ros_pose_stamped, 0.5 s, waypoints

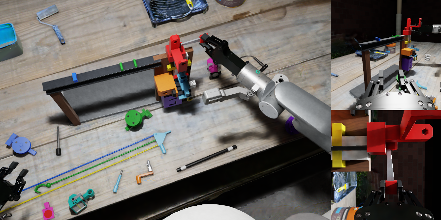R 571 -236 343, 90 44 1, 0 -1 100, 21. L 390 342 286, 60 -78 17, -79 -61 0, 27. Camera 119 34 1067, 37 -12 -92, -31 -95 0
right_pose: {position: {x: 0.5712, y: -0.2356, z: 0.3433}, orientation: {x: 0.373, y: 0.598, z: 0.604, w: 0.372}}
right_gripper: {position: 0.0214}
left_pose: {position: {x: 0.3899, y: 0.3415, z: 0.2856}, orientation: {x: 0.578, y: -0.284, z: 0.685, w: 0.340}}
left_gripper: {position: 0.0270}

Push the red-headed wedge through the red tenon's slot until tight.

right_pose: {position: {x: 0.5714, y: -0.2285, z: 0.3427}, orientation: {x: 0.373, y: 0.598, z: 0.605, w: 0.371}}
right_gripper: {position: 0.0000}
left_pose: {position: {x: 0.3899, y: 0.3415, z: 0.2855}, orientation: {x: 0.578, y: -0.284, z: 0.685, w: 0.340}}
left_gripper: {position: 0.0268}
